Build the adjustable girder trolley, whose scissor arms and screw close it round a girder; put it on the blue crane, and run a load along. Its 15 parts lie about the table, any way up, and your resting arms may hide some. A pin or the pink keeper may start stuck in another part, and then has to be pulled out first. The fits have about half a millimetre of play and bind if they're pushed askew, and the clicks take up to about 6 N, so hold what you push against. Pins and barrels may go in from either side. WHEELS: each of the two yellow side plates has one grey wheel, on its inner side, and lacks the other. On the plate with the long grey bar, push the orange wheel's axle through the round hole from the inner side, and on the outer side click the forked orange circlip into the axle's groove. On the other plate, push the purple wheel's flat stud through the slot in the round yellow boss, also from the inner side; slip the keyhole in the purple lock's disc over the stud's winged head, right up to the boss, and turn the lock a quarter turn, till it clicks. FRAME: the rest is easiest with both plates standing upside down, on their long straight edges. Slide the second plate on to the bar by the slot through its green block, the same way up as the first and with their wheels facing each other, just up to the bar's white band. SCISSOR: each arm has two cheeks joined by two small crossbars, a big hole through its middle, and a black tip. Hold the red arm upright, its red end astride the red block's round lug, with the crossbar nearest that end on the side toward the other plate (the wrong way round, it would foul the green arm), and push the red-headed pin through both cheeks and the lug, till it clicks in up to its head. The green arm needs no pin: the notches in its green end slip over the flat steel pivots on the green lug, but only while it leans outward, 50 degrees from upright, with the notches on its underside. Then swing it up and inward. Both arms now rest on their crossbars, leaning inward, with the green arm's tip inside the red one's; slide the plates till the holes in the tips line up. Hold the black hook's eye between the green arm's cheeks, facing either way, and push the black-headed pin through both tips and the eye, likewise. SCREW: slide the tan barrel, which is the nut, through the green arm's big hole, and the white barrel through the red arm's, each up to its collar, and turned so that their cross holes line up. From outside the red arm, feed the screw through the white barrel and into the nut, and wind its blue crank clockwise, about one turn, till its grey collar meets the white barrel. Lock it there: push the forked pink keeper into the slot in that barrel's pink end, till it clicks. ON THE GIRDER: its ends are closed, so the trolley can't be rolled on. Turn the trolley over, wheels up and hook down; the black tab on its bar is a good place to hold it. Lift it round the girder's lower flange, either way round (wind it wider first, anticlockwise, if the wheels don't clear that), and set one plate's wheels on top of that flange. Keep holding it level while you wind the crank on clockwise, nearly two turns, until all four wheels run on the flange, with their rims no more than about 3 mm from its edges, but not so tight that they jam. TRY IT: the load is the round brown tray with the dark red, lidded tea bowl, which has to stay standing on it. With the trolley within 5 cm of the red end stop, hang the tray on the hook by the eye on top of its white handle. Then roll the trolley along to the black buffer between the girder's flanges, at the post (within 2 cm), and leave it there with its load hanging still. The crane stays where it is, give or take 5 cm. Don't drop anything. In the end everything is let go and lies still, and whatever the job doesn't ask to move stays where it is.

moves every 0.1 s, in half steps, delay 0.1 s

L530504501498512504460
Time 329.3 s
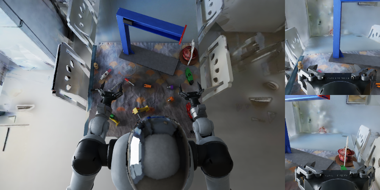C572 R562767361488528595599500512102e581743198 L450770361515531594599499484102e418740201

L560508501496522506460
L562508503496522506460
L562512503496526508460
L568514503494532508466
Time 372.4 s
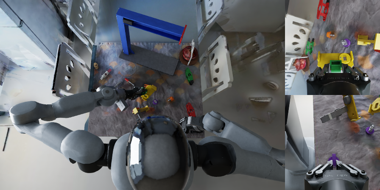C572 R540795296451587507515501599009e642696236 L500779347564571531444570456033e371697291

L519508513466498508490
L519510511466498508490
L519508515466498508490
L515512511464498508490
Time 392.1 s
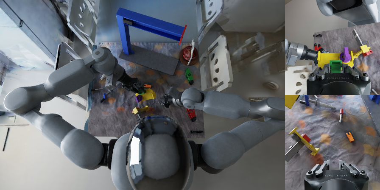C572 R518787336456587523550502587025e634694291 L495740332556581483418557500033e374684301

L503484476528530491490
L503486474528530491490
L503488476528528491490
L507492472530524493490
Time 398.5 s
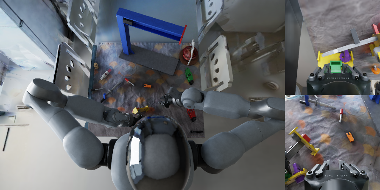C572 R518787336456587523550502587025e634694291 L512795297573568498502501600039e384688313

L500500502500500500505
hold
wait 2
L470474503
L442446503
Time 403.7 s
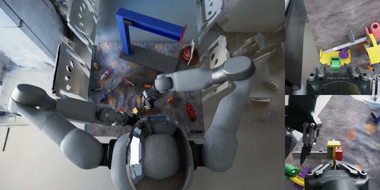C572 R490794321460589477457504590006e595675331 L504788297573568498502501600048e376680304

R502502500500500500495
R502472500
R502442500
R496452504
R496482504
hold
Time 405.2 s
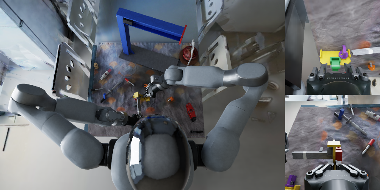C572 R491787342444582490496510599006e608679323 L504788297573568498502501600048e376680304

R493466528487528521495
R484452507483524525495
R478436493483520529495
R477432487483516531495
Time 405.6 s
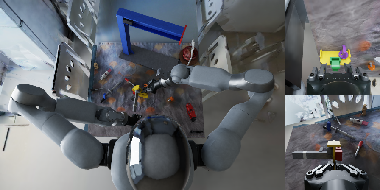C572 R489779347430572494514522597006e615683317 L504788297573568498502501600048e376680304

R483430487483516531495
R487432489481516529495
R503452480475510525495
R517470473471506521495e528528463
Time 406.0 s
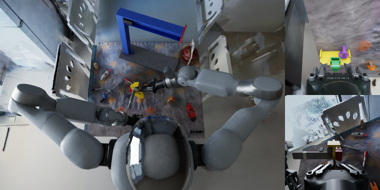C572 R486765343416554493517539590006e622686310 L504788297573568498502501600048e376680304

R535500472467504516495e523530467
R543516470464500512495
R549524476464498510495
R551522480464500510495
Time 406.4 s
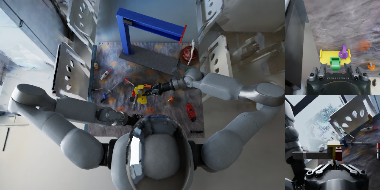C572 R492764336411540481511562578006e626691305 L504788297573568498502501600048e376680304

R532516495480502505495
R528512499482502505495
R532502495476500511495
R534512498478502507495
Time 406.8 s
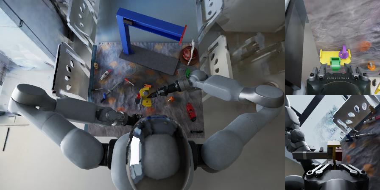C572 R499765333408530474507576565006e626693303 L504788297573568498502501600048e376680304

R526514505482502505495
R520506507486502507495e500520494
R518508507490502504495e500520494
R516504507492502504495
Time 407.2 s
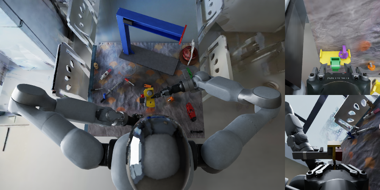C572 R504767333407523471503583555006e626696303 L504788297573568498502501600048e376680304

R514504507492502504495
R514504507490502504495
R512504505490502504495
R508504504
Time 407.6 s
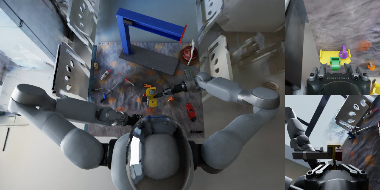C572 R507767334406518471501587550006e626698302 L504788297573568498502501600048e376680304

R504504500
hold
hold
hold
L495480514490494490474
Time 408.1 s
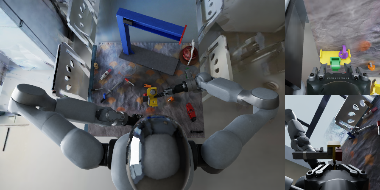C572 R508767335406517472501587549006e626699302 L504788297573568498502501600048e376680303

L487460529481488479474
L482462541479484477482
L481472533477484479495
L483476531479486477500
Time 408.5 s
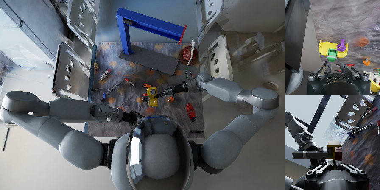C572 R508767335406517472501587549006e626699302 L503780301583556495495516599024e371678295

L485478531479486477500
L483482531477484479500
L485480529479484477500
L485482527479486477500
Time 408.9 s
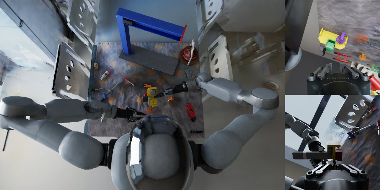C572 R508767335406517472501587549006e626699302 L500773307592539496489534594023e368679291

L485486527477486479500
L485486529477486479500
L487484525479486477500e498526492
L487486525479486477500e498530490
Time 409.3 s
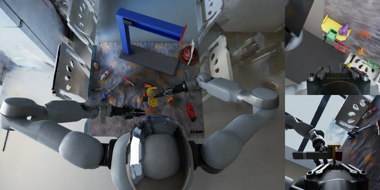C572 R508767335406517472501587549006e626699302 L498768312597522501488551585023e368682290

L485486525477484477500
L485488527479486477500
L487488523479486477500
L487488525477486479500
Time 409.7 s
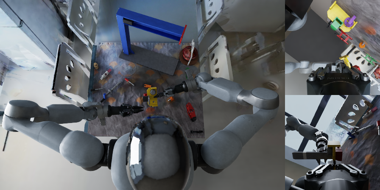C572 R508767335406517472501587549006e626699302 L495764317599505509490567574023e369687290

L487488523477486477500e502532492
L489488525479488477500e502536490
L489494523481488481500
L493494518487492487500
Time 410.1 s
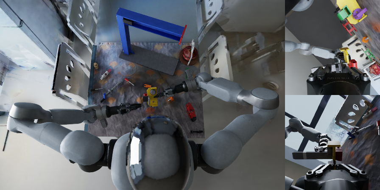C572 R508767335406517472501587549006e626699302 L493761322598491520495580560023e369693289

L493496512492494490500
L493496514492494490500
L495496512492494490500
L495496512492496492500e499516488
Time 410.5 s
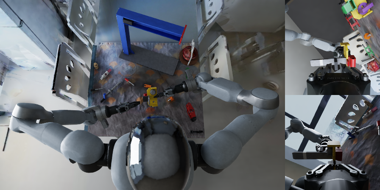C572 R508767335406517472501587549006e626699302 L491760325595485525499584554023e370696289

L495496512492496492500e497516486
L493498512496496494500
L498500504
hold
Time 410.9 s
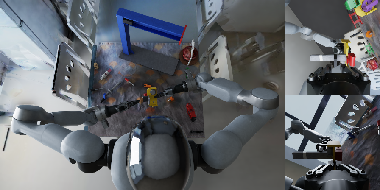C572 R508767335406517472501587549006e626699302 L490759327594482528502587550023e370698288

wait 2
L518496505
L531494511
L532490509
L524492509
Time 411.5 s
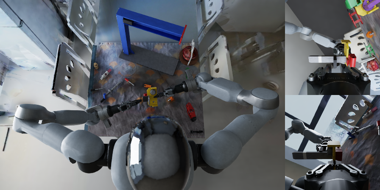C572 R508767335406517472501587549006e626699302 L494759328594482529502587550023e371699289

L520494507
L518494507e500512494
L516494507e500512490
L512496505
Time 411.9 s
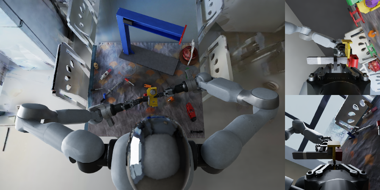C572 R508767335406517472501587549006e626699302 L498758329594482528502587550023e372701290

L512496503
L516496501
L510496502
L504496502500500500477
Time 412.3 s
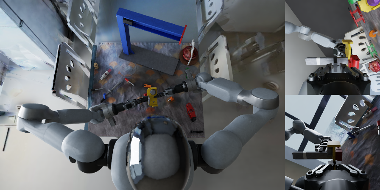C572 R508767335406517472501587549006e626699302 L500758330594482529502587550023e372702291

L500498502500498500477
L500498502500500500487
L500498502500500500492
L500498502500500500492
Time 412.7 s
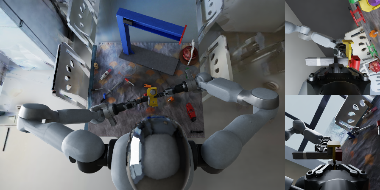C572 R508767335406517472501587549006e626699302 L501757330594482529502587550010e372702291

L500500502500500500492
L500498502
L500498502
hold
hold
R500500500500500500514
R500500500500500500510
R500500500500500500507
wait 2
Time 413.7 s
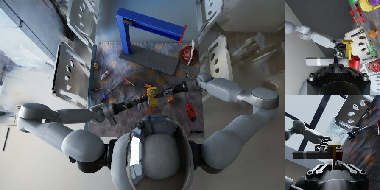C572 R508767335406516472501587549014e626699302 L501757330594482529501587549010e372702291

hold
R516498505
R530494509
R537498514
R523500511
R516500507
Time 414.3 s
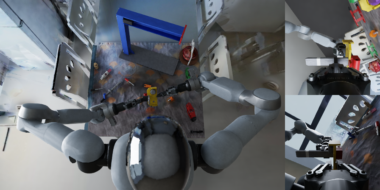C572 R513766336406516471500587549014e627698301 L501757330594482529501587550010e372702291

R518498505
R520500509
R518500507
R516500507
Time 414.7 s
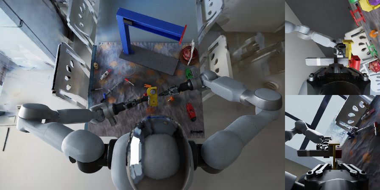C572 R516766337406516471500587549014e627697301 L501757330594482529502587550010e372702291

R518500507
R516500507
R512502503
R506502502
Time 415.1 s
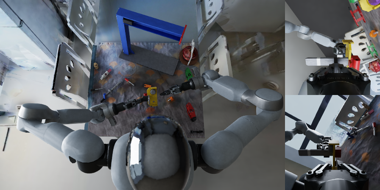C572 R518765337406516471500587549014e628697300 L501757330594482529502587550010e372702291

hold
hold
hold
R516508505514492493529
R530514507526484489529
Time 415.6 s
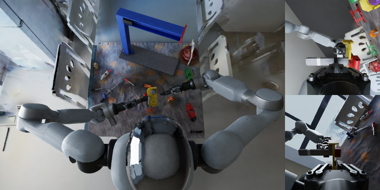C572 R519766337406518470501587550019e628696300 L501757330594482529502587550010e372702291

R529510515532482489520
R525514511532480489506
R522514509530480489500
R520516509529482487500
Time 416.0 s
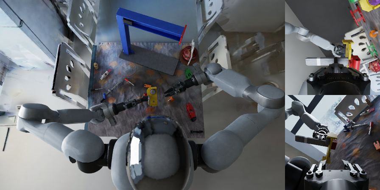C572 R526770339413533463499574568043e627692303 L501757330594482529502587550010e372702291

R520516509531482487500
R518514507530480489500
R518516505530480489500
R518518505530480489500
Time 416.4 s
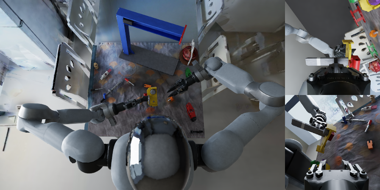C572 R531774340423550461496557582043e627688304 L501757330594482529502587550010e372702291

R516516505530480491500
R518518505530480489500
R518520503530480489500
R518520503530480489500
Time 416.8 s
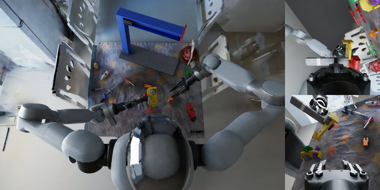C572 R536779342434565463487538591043e627684304 L501757330594482529502587550010e372702291

R520522503530480489500
R518524503530480489500
R518526503530480489500
R516524501526482491500e511502485
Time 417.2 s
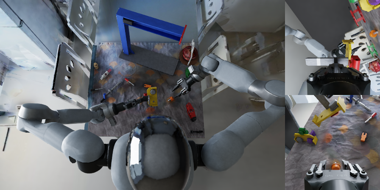C572 R541785344446579471476519595043e628681303 L501757330594482529502587550010e372702291

R510516498516488495500e509506488
R504514498510492498500
R506516500510492498500
R506514500510494498500
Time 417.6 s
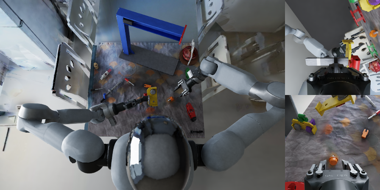C572 R544789344452585477469508595043e630681301 L501757330594482529502587550010e372702291

R506512498508496498500
R506512498506494498500
R506512500506494498500
R504512500506496498500
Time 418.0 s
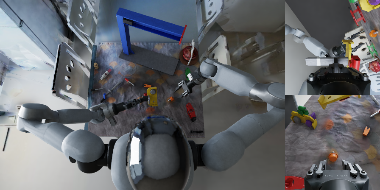C572 R546792345455587480465504594043e630681300 L501757330594482529502587550010e372702291

R502508498506496500500
R500504496
R498500496
R496500496
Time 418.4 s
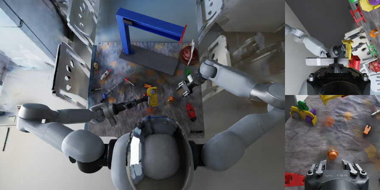C572 R547793345456588482464501593043e630681300 L501757330594482529502587550010e372702291

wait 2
R488520493
R477540489502498502500
R475548483
R479542487
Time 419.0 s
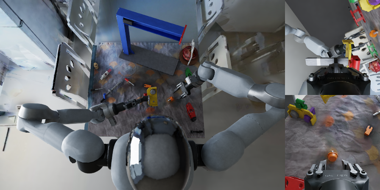C572 R544798344455588483463499593043e629683301 L501757330594482529502587550010e372702291

R488524493
R494512496
R496508500
R498508500500500498460
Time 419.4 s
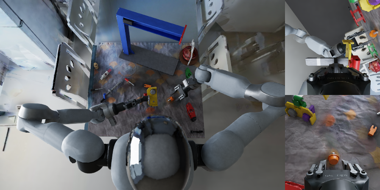C572 R542802343455588483463499593043e628685303 L501757330594482529502587550010e372702291

R500504500500500498460
R498502500500500500469
R500502500500500500474
R500502500500500500474
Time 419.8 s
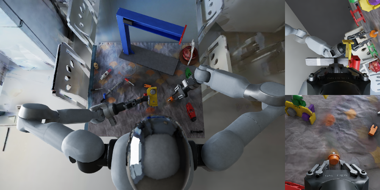C572 R542803343456588483463500593027e628685303 L501757330594482529502587550010e372702291

R500502498500500500474
R500472498
R500440498
R496452504
R494480506e506504492
Re504510494
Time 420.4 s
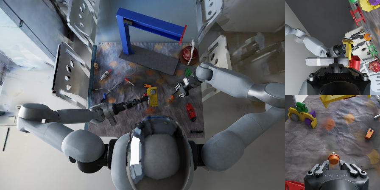C572 R542796343456588483463500593027e629682301 L501757330594482529502587550010e372702291

hold
hold
hold
R482482499514496503490 L505494512493498512492
R464466500530490505490 L509486526485494527492
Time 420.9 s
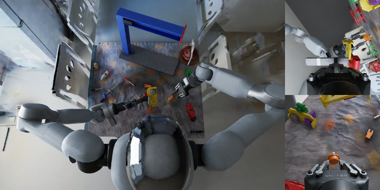C572 R541795343456588484463498593027e630683300 L501758331594484530499588548010e372700290

R456458494534488506490 L513476523485494531492
R458460492534488506490 L517480513483496529492
R466464492534488504490 L517486513483498529492
R466464492534486504490 L515486515483496531492
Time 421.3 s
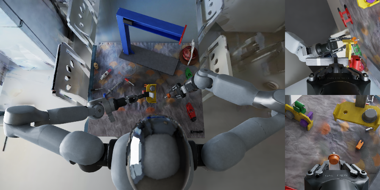C572 R534789344454589504456473586027e634681293 L502757337593511534476590537010e367690284

R466468492534486506490 L513486517485496531492
R466468492534488506490e516510463 L515488513485496529492
R467470489532488505490e514512465 L515492517485496531492
R465468490532488507490 L515494515485498531492
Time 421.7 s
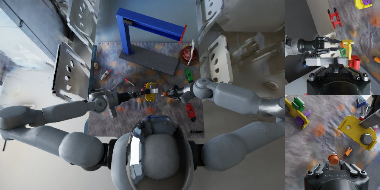C572 R528782344450584522450451571027e638681287 L504757342586537535453585523010e365685283

R466468492534488506490 L515494517485498531492e514500537
R467472487532488505490 L513498517485496531492e520502549
R467474487530488505490 L515498519487496529492
R469476489528490505490 L513502517487498527492
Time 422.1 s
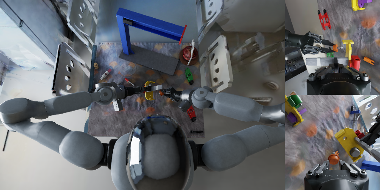C572 R522775344445574539446433551027e639683282 L506758345573560532434574511010e369684291

R479484489518494503490 L507502518493498518492
R483488489512494503490 L503504518497498514492
R486486497512496501490 L503508514495498512492
R488490495508498502490 L505506514494498510492
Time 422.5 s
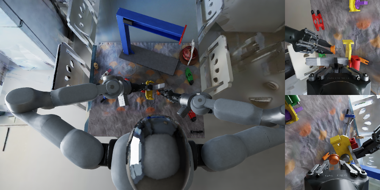C572 R518771344441566546446425538027e640683280 L508759348564571529424565506010e374682301

R484490495508496502490 L501506514496498508492
R486492495508496502490 L501506514496498508492
R486490495508496502490 L501506512496498508492
R488492495508496502490 L503504514498498508492
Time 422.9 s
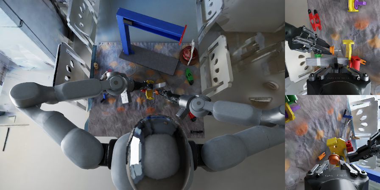C572 R515769344440562550446422531027e640684281 L508760349559576527420560503010e378682306

R492494496 L500504510498500506492
R496500496 L500502506
L498502504
hold
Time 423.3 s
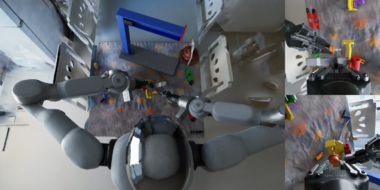C572 R514768343439560551446421528027e640684281 L508761351557578526419558502010e380681309

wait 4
R494504498494504500490
R490508498488510499490
R490502500492506498490
R488500501492506500490
